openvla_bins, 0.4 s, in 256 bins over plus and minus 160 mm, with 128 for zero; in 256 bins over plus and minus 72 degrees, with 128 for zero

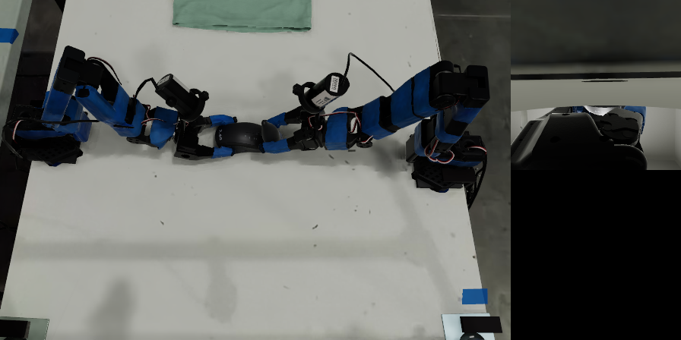R 26 -62 668, -92 1 38, 14 -92 37, 35. L -48 -50 695, 93 19 30, 9 -94 32, 49. Camera 657, 3 -34 -94

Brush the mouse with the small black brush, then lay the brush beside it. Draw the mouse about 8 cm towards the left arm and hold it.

110 118 101 126 139 126 43 128 128 128 128 128 128 76
